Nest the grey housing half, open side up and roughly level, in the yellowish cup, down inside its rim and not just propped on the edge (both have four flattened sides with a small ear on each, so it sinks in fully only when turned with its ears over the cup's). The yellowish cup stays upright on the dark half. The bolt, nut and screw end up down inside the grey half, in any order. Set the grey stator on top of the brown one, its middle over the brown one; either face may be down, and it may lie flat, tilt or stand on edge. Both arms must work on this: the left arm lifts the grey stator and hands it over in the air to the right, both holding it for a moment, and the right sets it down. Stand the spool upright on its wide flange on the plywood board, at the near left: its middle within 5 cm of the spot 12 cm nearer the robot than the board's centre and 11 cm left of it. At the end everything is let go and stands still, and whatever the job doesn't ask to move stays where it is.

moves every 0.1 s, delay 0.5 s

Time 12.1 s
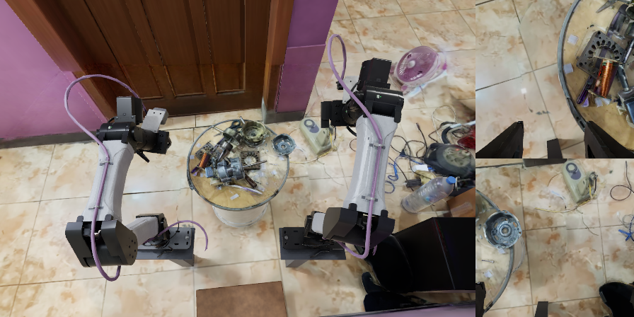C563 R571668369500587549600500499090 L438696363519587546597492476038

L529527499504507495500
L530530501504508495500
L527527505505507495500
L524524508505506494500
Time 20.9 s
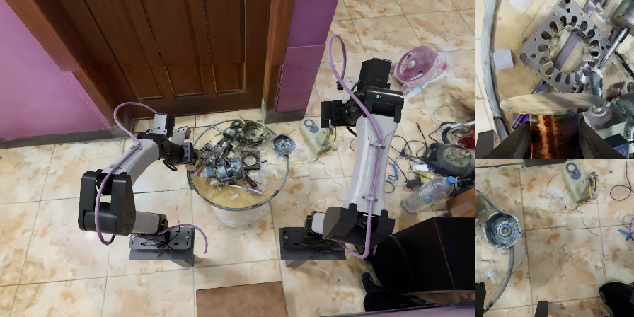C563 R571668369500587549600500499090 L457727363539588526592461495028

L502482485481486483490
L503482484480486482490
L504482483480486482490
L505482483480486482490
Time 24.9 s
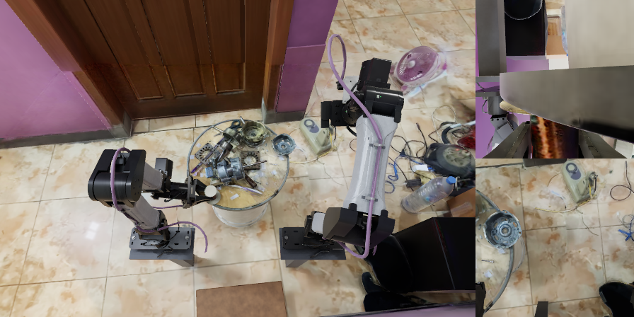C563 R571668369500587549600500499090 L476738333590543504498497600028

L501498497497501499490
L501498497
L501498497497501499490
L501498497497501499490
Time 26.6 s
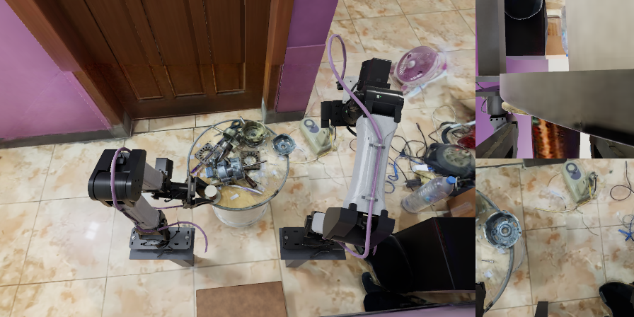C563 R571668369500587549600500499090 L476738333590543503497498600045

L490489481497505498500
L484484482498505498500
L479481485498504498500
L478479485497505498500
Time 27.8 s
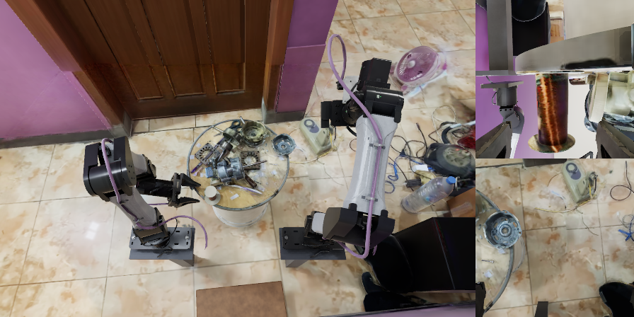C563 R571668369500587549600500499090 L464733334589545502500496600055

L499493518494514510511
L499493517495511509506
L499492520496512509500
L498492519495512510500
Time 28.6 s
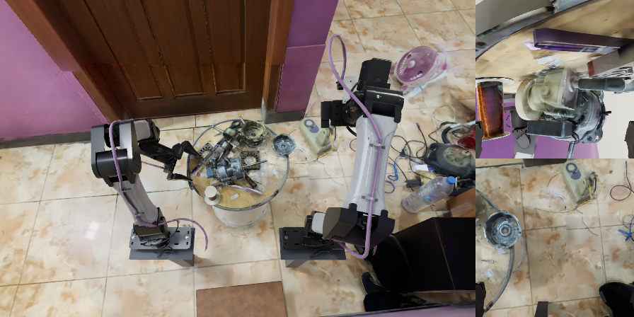C563 R571668369500587549600500499090 L460730356577562486528486595089

L497493513495510507500
L498495508495510507500
L498496504494510508500
L499498511495511508500
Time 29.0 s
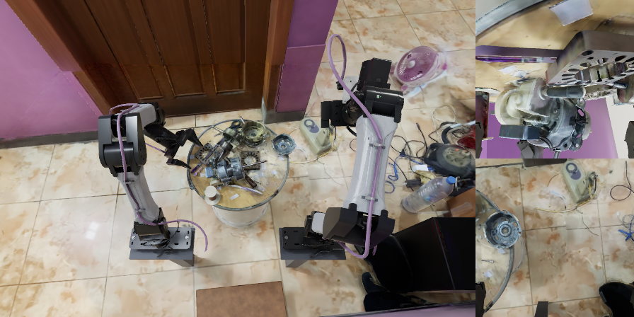C563 R571668369500587549600500499090 L459729367568570479540488591089

L500498509496511508500
L499498498494507505500
L499500493494507506500
L500503491495508506500
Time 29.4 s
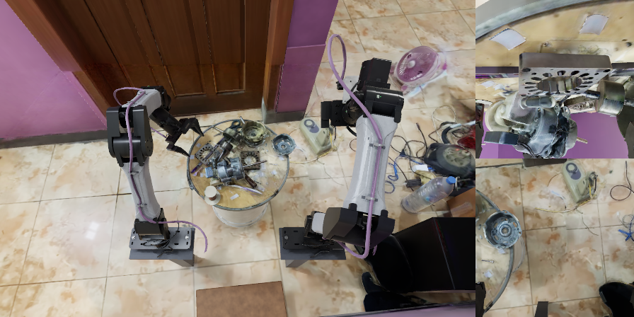C563 R571668369500587549600500499090 L459728377560576474550489586089

L502505494496509506500
L503506495497509506500
L502506493497507505500
L500505491497506505500
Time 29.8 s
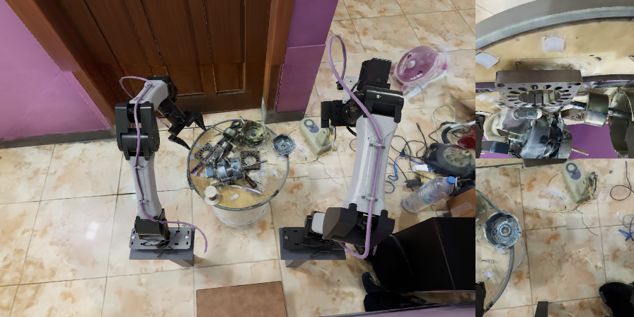C563 R571668369500587549600500499090 L459729383552581471559491581089

L500505490497505504500
L500504491497504503500
L500503492497503502500
L499503493497502502500
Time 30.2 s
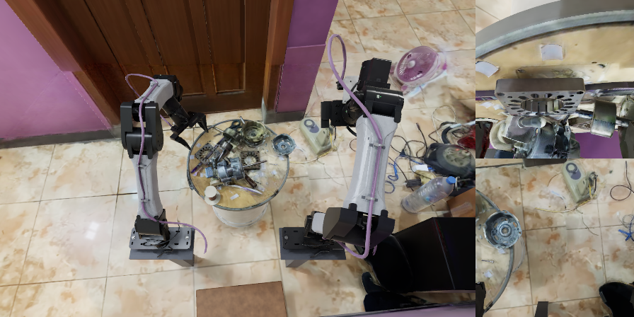C563 R571668369500587549600500499090 L460731383545583468565495576089

L499502493496501501500
L499502493496501501500
L500502493496501501500
L500502493496501501500
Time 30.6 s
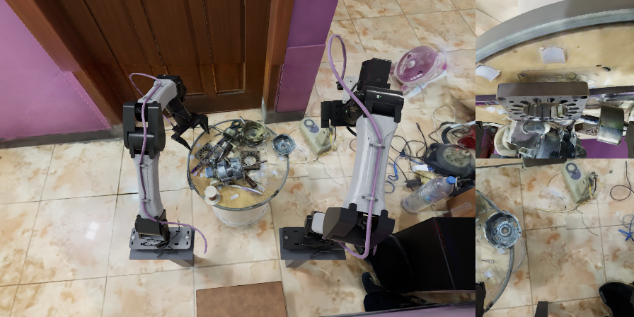C563 R571668369500587549600500499090 L460732383541585466568497573089

L500502493496501500500
L500502493496501500500
L500502493496501500500
L500502493496501500500
L500502493496501500500
L500501493496501500500
L500499494497500500500
L500498495
L500498495
L500498495
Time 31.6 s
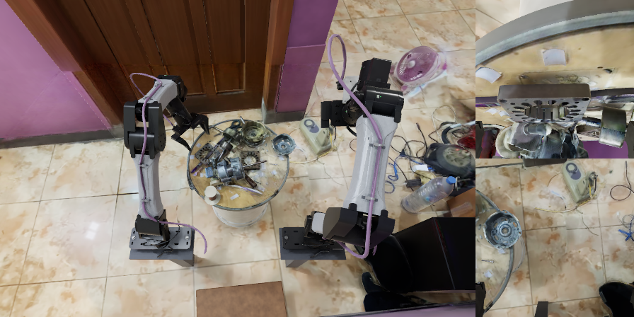C563 R571668369500587549600500499090 L460733383540585466569497573089

L500498495
L500497496
L500497496
L500497496
L500497496
L500497497
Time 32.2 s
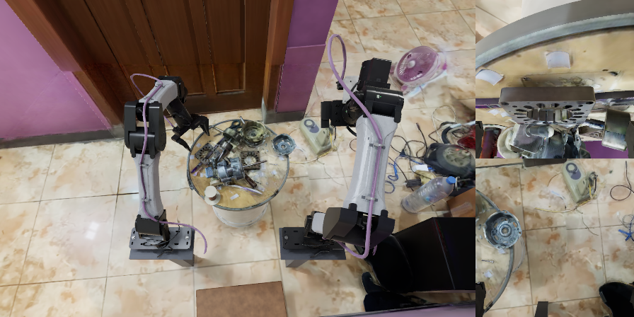C563 R571668369500587549600500499090 L460733382540585464569498572089

L500497497
L500497497
L501499496
L502500495
L504504493498500499500
L506507494498500498500
L508509494498499497500
L509510496499499496500
L509511497499499496500
L508510498500499496500
L508509499500499496500
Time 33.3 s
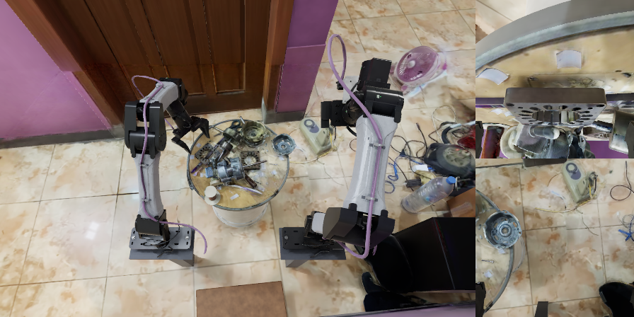C563 R571668369500587549600500499090 L460735380539584462569501572089

L507508499500499496500
L507507500500499497500
L507507499500499497500
L507506499500499497500
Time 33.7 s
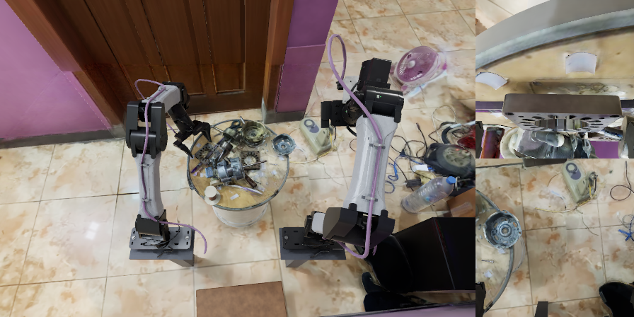C563 R571668369500587549600500499090 L462737377541582459569501572089

L506504500500499497500
L504503502
L504502502
L503501502
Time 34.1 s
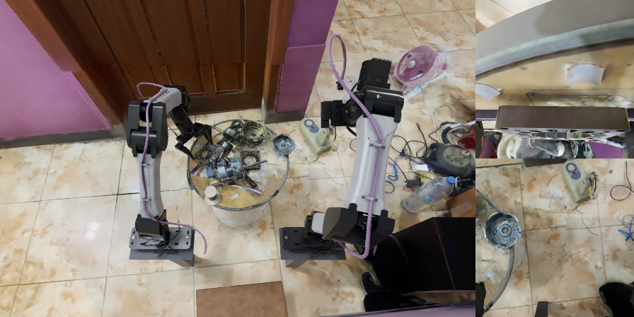C563 R571668369500587549600500499090 L463739376542581459569501572089

L503501502
L503501502
L503501502
L503501502
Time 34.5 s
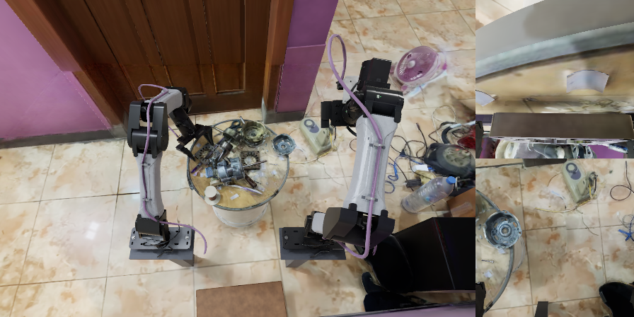C563 R571668369500587549600500499090 L464740375543580458569501572089

L503501502
L502501501
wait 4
L500500500500499500460
L500499500500500500460
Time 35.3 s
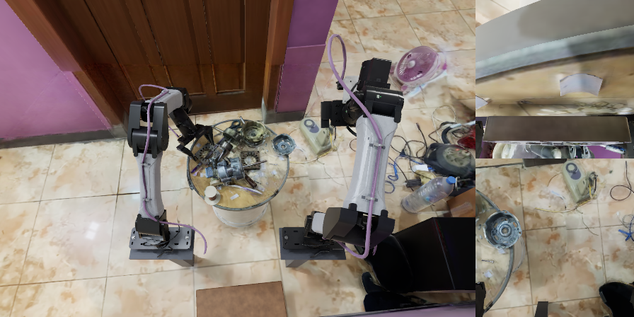C563 R571668369500587549600500499090 L464741376544580459569499573089

L500499500500500500460
L500499500500500501460
L499499500500500501460
hold
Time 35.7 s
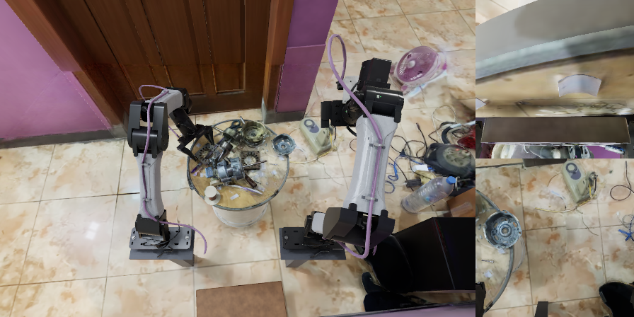C563 R571668369500587549600500499090 L465741376545580459569499573081

hold
hold
hold
L498499501
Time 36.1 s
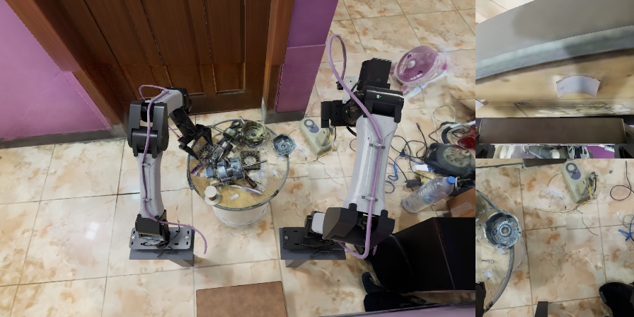C563 R571668369500587549600500499090 L465741376545579459569499573073

L497499502
R493502500499501500492 L493497506
R486504501498501500492 L490496509
R474509501497502501487 L489492511500499501490
R465513501496504501491 L488488510
R469514500495505501495 L488486508500497500490
R469513501496508501491 L491479504499496500490
R469514502496509501491 L495472500498495499490
R465518503494509500495 L498466498497494499490
R464519504494509500491 L501459498498493499490
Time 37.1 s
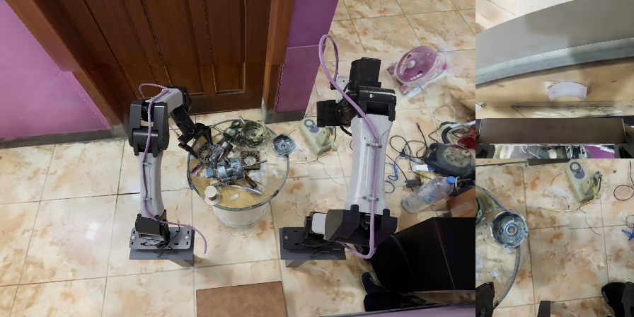C563 R565669369499588548600500501077 L464741378544580459569499572073

R465518504494510500491 L503452498499491499490
R465516503495510500495 L504446499500490498490
R465515503495510500491 L511442497501488498490
R464513504496510500492 L517441494500486497490
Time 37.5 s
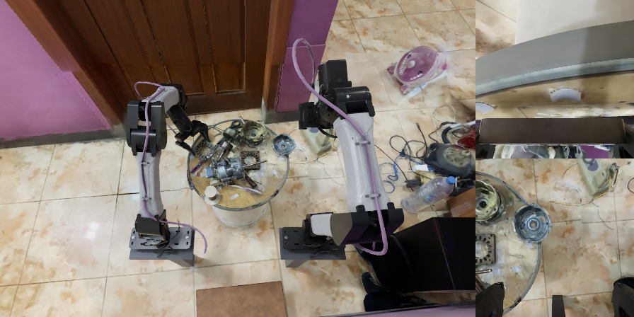C563 R552672369498590544600502501066 L461740380544581461568499574073

R464510504496510500500 L522443492500486496490
R464510503496509500491 L528446487499485496490
R464511502496509500491 L533449484498485496490
R465512501495509499495 L535450485498485495490
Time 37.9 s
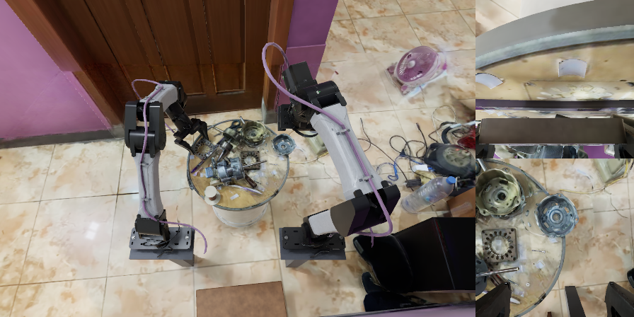C563 R539679370499593538600502497056 L461735379545581462564501577073

R464513500495508499494 L535452489500484495490
R464513500494508499494 L534455492502483495490
R467513499494508499500 L532458493502483495490
R470516499493508499500 L532464495502483494490
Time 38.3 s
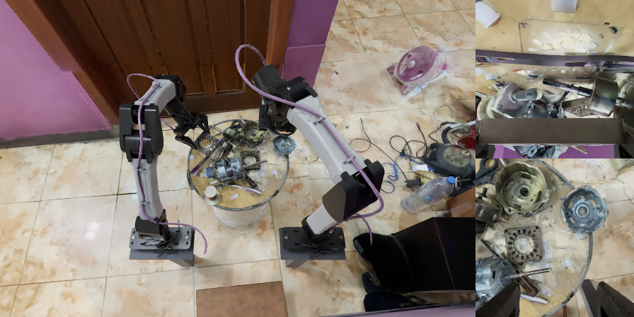C563 R525684372500594533600503492044 L466724378548582468555501584073

R475518497493508499500 L530469497503484494490
R480518496492507499500 L526474498503486494490
R487513495494505498500 L520475501503489493490
R491512495494505499500 L516478504504491493490
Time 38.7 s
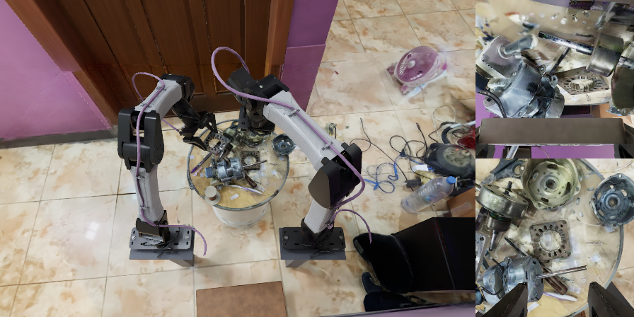C563 R511688373500596529599504487037 L475716374550582471545503589073

R494512494494504499500 L514480504505493493490
R495513494493504499500 L513482503505494493490
R495513495493503498500 L513480502506496493490
R495512495494503498500 L512479503506496492490
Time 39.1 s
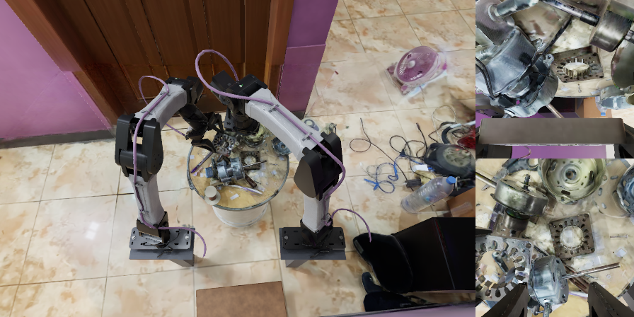C563 R502693374500597524598504481037 L482713371552582476534505594073

R497509495495502498500 L511477504506497492490
R497508494495502499500 L510479504506498492490
R497509494495501499500 L510480504506498492490
R497510495495501498500 L510481503506499492490
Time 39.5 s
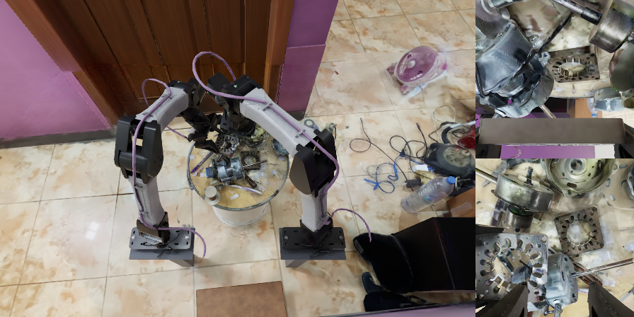C563 R500697374500598520597504477037 L484715371553582478529506596073

R498509496495501498500 L509480503506499492490
R499507496496501498500 L510477503506499492490
R499504496497500498500 L509476503506499492490
R500502496 L509476503505499492490
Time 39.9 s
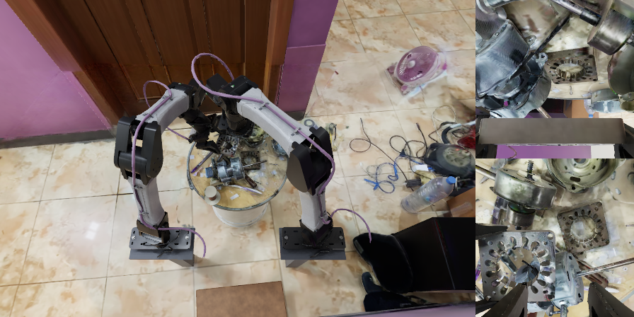C563 R499699374500599517597505474037 L484716371553582480527506596073

R500502497 L509476503505499492490
R500502497 L509476503505499493490
R500502497 L509476503505499493490
R500503496498500498500 L509476503505499493490
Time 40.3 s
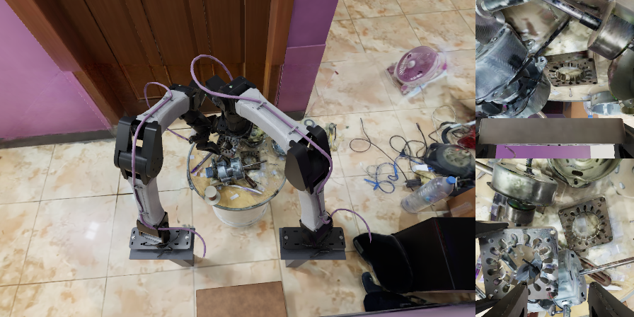C563 R498701373500599515596504473037 L484717371553582480527506596073

R501503496498500498500 L509476503505499492490
R501503496498500498500 L509476503506499492490
R501503496498500497500 L508477503505499493490
R501503496498500497500 L507480503505499494490
R501503496498500497500 L507483502504500495490
R501503496498500498500 L507483502504500495490
R501503496498500498500 L506483502504500495490
R501503497498500498500 L506483503504500495490
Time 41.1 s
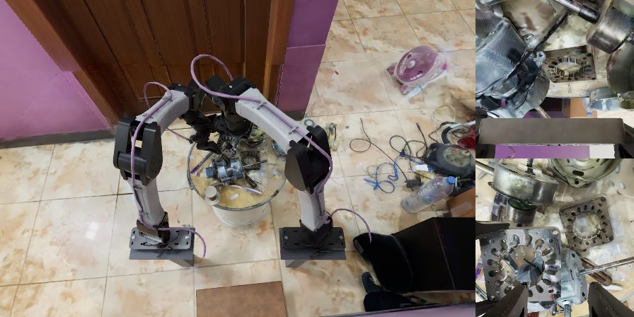C563 R498701373500599515596504473037 L485715371555582481526504596073

R501503497498500498500 L506483503504499495490
R501503497498500498500 L506483503504499495490
R501503497498500498500 L506483503504499495490
R501503497498500498500 L506483503504500495490
R501502497498500498500 L506483503504500495490
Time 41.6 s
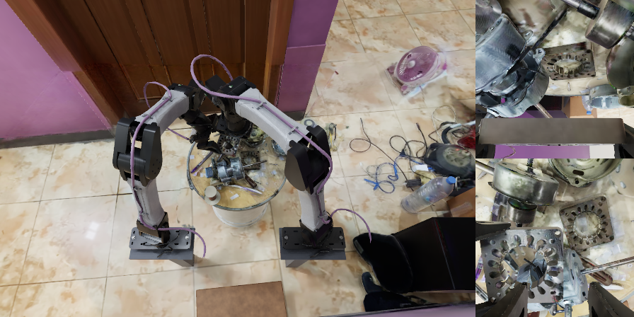C563 R498701373500599515596504473037 L485715371555581481526504596073

R501501497 L505485503504500495490
R501499498 L505487503504500495490
R501499498 L505487503504500496490
L504487503504500496490
L504488503503500496490
L504488503503500496490
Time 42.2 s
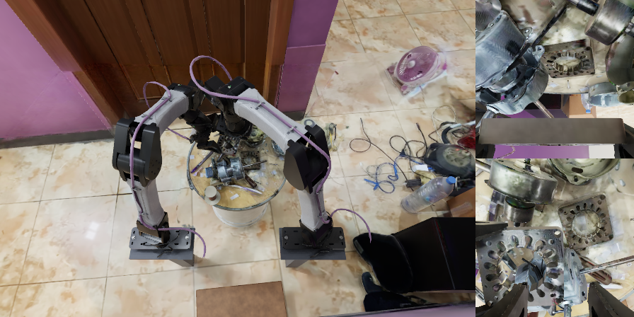C563 R498702373501599513596503473037 L486714371556581482526504596073

L504489503503500496490
L504489503503500496490
L504489503503500496490
L504489503503500496490
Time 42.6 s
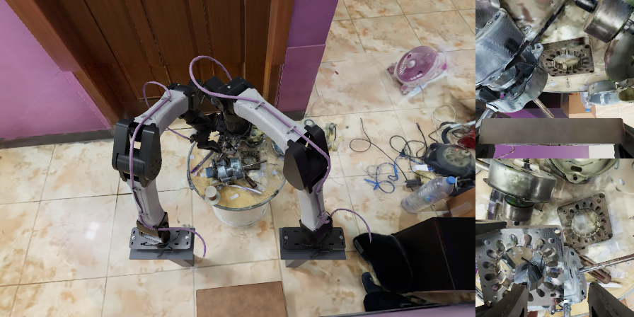C563 R498702372501599513596502473037 L486714371556581482526503596073

L504488503503500496490
L503489503503500497490
L503491503503500497490
L502493503502500498490
L502494503
L502495503
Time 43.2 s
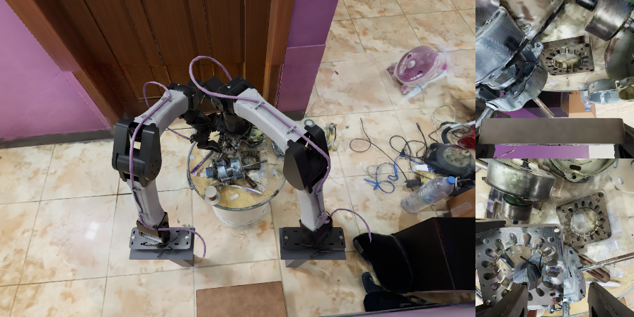C563 R498702372501599513596502473037 L486713371557580482526503596073

L501495503
L501495503
L501495503
L502495503
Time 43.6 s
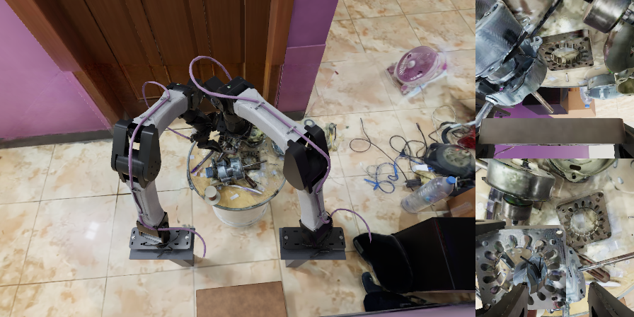C563 R498702372501599513596502473037 L486712371558580483526502596073

L501495503
R500503500 L501497502
R500506500 L500500500500500500490
R499513499499499500500
R499518498
R499518498
R498516499499499502500
R497513500
R497513499
R497512499
R498509499
R497508499
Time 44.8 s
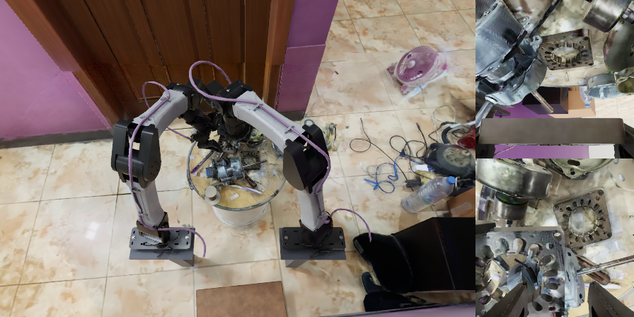C563 R498706372503599511596500473037 L486712371558580483526502596073

R497508498500499503500
R498507498
R499504498
hold
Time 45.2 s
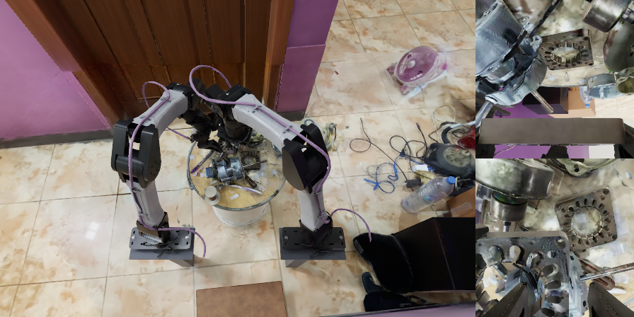C563 R498709371502599511596501473037 L486712371558580483526502596073

hold
hold
hold
hold
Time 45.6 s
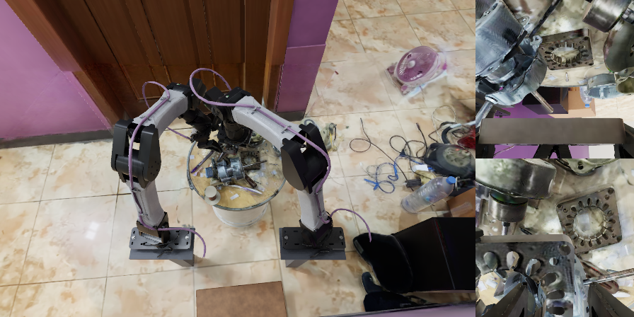C563 R497712371502599510596501473037 L486712371558580483526502596073

R500497500
R500496500
R500496500
R501498500
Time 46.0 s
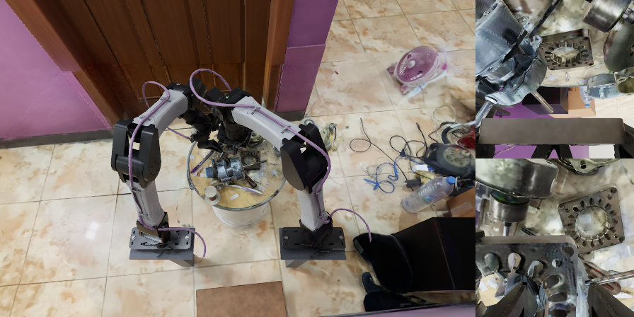C563 R497713371501599510596502473037 L486712371558580483526502596073

R501498500
R501498500
R501498500
R501498500
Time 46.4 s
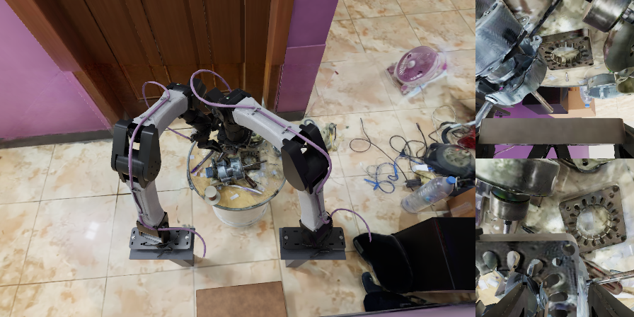C563 R497713371500599510596503474037 L486712371558580483526502596073

R501498500
R501498500
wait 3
R501501500499500500464
R501501500499500500464
R500501500499500500482
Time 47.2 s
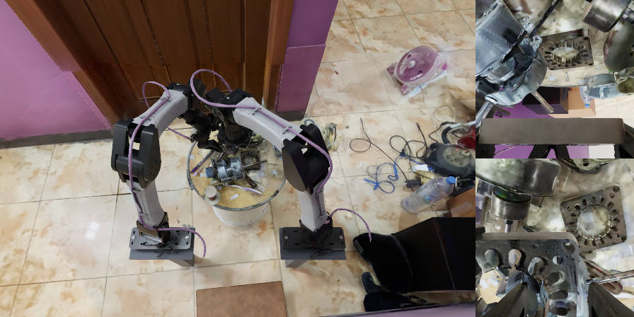C563 R497712371499599511596503474037 L486712371558580483526502596073

R500501500500499499482
R500500500500499499482
hold
hold
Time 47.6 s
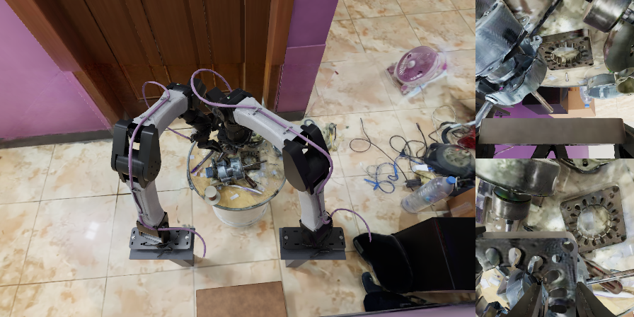C563 R497712371499599511596504473019 L486712371558580483526502597073

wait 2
L500500500500500500518
L500500500500500500518
L500500500500500500516
L498504501
R499500502 L497507502500500504500
R498500502 L496508502500500504500
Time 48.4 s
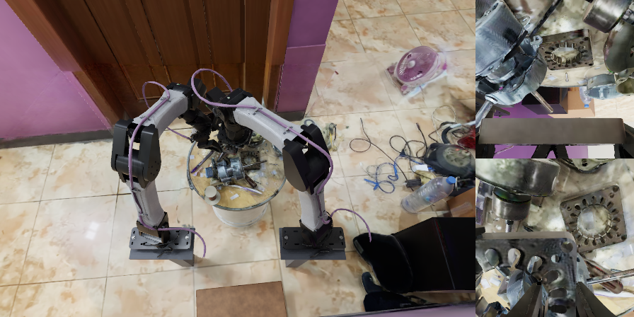C563 R497712371499599511596504473019 L486712371558580483526502597073

R498500502 L493504502500500504500
R498500502 L490500503499500504500
R504501504501498501490 L481493505500500505500
R509501505501495501490 L474487506500501506500
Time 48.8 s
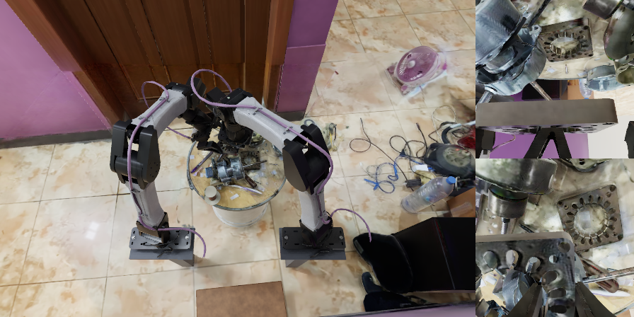C563 R498712370500600510597502475019 L488710371561578483526500597089

R521503509501488500490 L462492507501504510500
R532502512502483501490 L454498506502508514500
R539497516503478502490 L449510505503513519500
R540493518505474504490 L445520504503516522500
R524490514505479505490 L457526501500513519500
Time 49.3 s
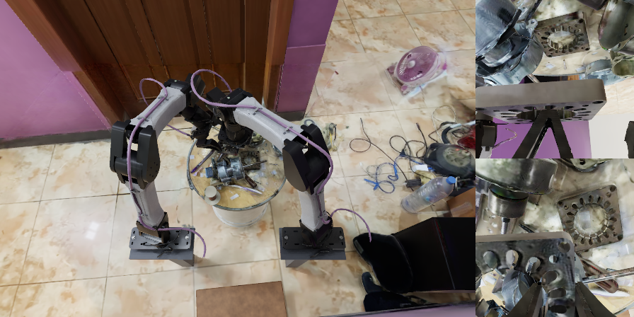C563 R498712370500600509597502476019 L487706372561578484527498596089

R521494512505477505490 L455528501500514520500
R523498513504476504490 L451525504502515522500
R517499509503481504490 L459523505501512519500
R515503509503485504490 L454523507502512520500
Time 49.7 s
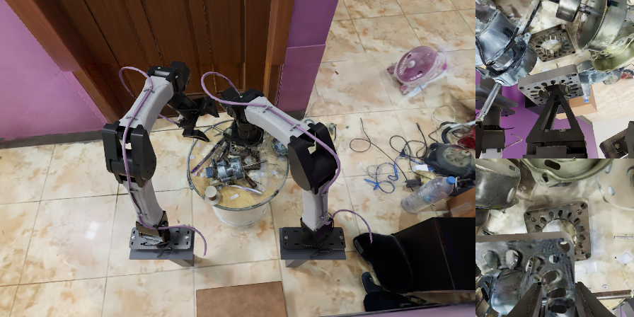C563 R509716373503600507599498490019 L476699377555583490533490594089

R509508509504486504490 L450523507503514521500
R503506506504489505490 L458522506501511518500
R498512505504493505490 L455521508502512519500
R495516506504496505490 L453521509503514520500
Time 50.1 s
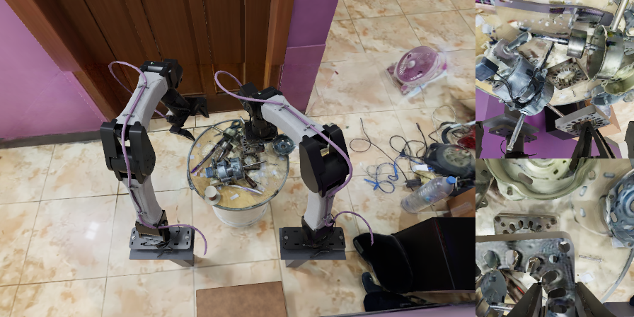C563 R518716376500600508599499511019 L465701378542590490546488588089

R493523505504498505490 L455521509503513519500
R492526504504498505490 L459519509502510518500
R490526504504499505490 L471518507500507514500
R489525504503500505490 L479517505499504511500
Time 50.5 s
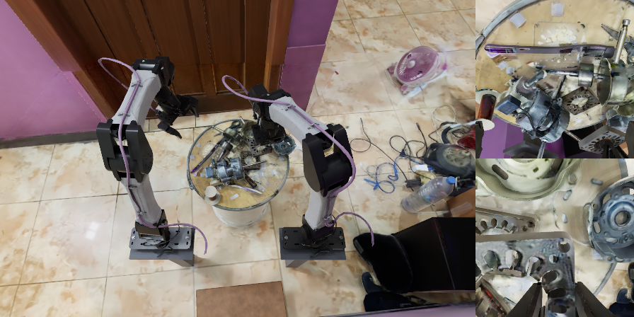C563 R523720377500600507597498523019 L455702380530595493557488581089

R486521503503500505490 L484516505498502509500
R484520501502500504490 L485516504498501508500
R484519498501500504490 L486515504498500507500
R485517498500501504490 L486515504498500507500
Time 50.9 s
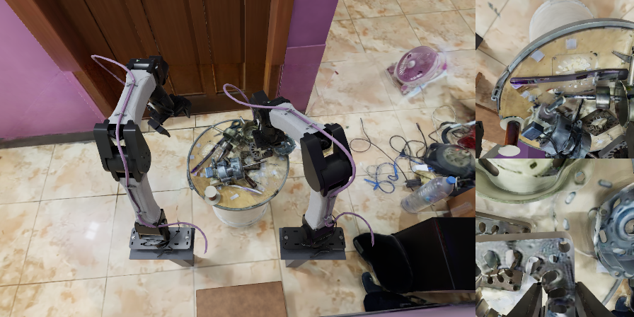C563 R523727376499600508597499525019 L446703382519598496566490574089

R489513499500502504490 L486515504497499507500
R490512499500503503490 L486515503497499507500
R491512498500502503490 L486515503497499507500
R491512497500502503490 L486515503497499507500
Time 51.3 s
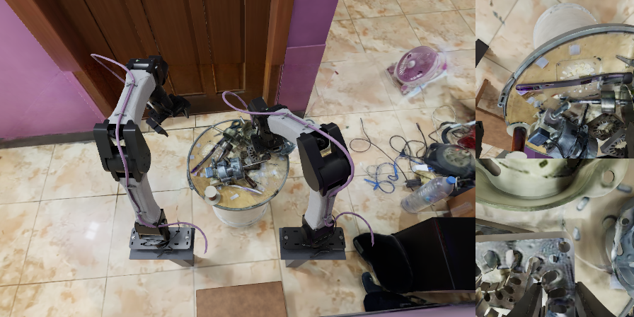C563 R521733376498599511596499527019 L445704382517598497569491572089

R493513497499502503490 L486515503497499507500
R494514498499502503490 L486515503497499507500
R495513499499502503490 L488515503497499506500
R495512499499502503490 L492513502497500505500
